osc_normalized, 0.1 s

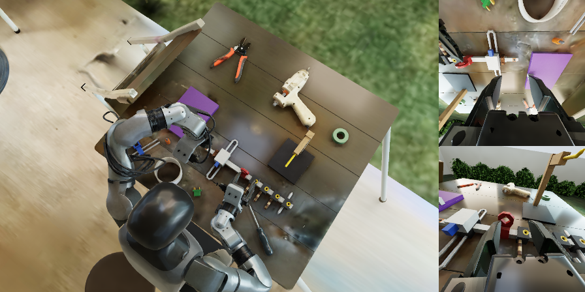R 296 -57 60, 97 15 -20, 17 -98 9, 46. L 291 118 138, 9 1 -100, -2 100 1, 47. Camera 51 -151 1237, 23 19 -96, 61 -79 -1

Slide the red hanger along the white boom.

[0.001, -0.036, -0.008, -0.043, 0.024, 0.102, -0.12, 0.000, 0.000, 0.000, 0.000, 0.000, 0.000, -0.12]
